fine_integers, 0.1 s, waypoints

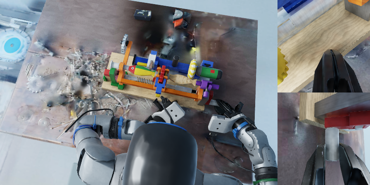R 275 -173 35, 68 53 -51, 61 -2 79, 16. L 255 -35 25, 81 -41 -42, -55 -78 -30, 0. Camera -1 41 859, 31 6 -95, 19 -98 0
27471,-17260,3511,15437,20109,14048,1639,25472,-3527,2481,23891,-10140,16474,0

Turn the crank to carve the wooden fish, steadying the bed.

26148,-16505,5997,15453,20340,13934,44,23839,-3060,-100,24393,-11050,15217,0
